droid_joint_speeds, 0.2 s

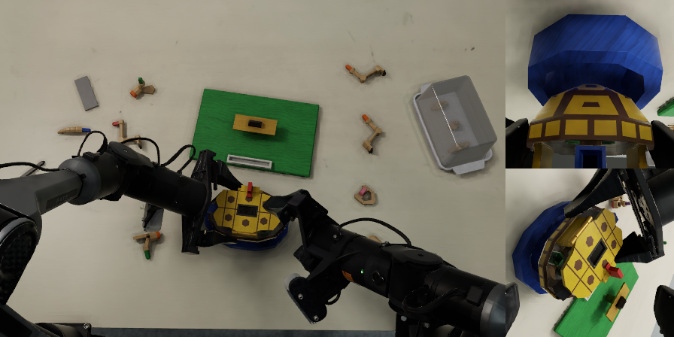R joints 59 67 -23 -39 4 -38, 162 -48 144, 42 59 -69, 55 44 71, 99. L joints -24 104 -40 -76 46 -42, 209 38 60, -10 -70 -71, 99 -13 -1, 84. Camera 7 -7 865, 33 1 -94, 0 -100 -1

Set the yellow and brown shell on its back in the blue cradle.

[0.00, 0.00, 0.00, 0.00, 0.00, 0.00, 0.00, 0.00, 0.09, 0.01, -0.10, -0.02, 0.14, 0.26]
